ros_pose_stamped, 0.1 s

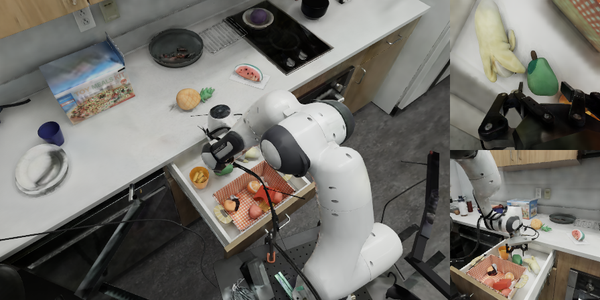R 561 151 90, 2 0 -100, -86 52 -1, 77. Camera -86 351 1239, 51 -17 -84, -32 -95 0
pose: {position: {x: 0.5609, y: 0.1513, z: 0.0900}, orientation: {x: -0.492, y: 0.870, z: -0.004, w: 0.008}}
gripper: {position: 0.0768}

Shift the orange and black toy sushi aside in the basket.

pose: {position: {x: 0.5517, y: 0.1505, z: 0.1520}, orientation: {x: -0.467, y: 0.884, z: 0.001, w: 0.002}}
gripper: {position: 0.0773}
